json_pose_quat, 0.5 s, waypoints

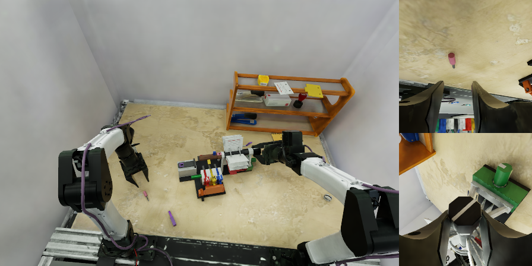R 397 -171 111, 63 27 -73, -71 -18 -68, 38. L 232 307 67, -15 -18 -97, 58 -81 6, 39. Camera -83 53 819, 62 4 -79, 8 -100 2
{"right": {"position": [0.397, -0.171, 0.111], "rotation": [0.320, -0.745, 0.555, -0.187], "gripper": 0.038}, "left": {"position": [0.232, 0.307, 0.067], "rotation": [0.065, 0.946, 0.302, -0.101], "gripper": 0.039}}

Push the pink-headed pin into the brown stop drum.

{"right": {"position": [0.394, -0.168, 0.110], "rotation": [0.323, -0.747, 0.551, -0.183], "gripper": 0.023}, "left": {"position": [0.222, 0.310, 0.059], "rotation": [0.045, 0.942, 0.310, -0.124]}}
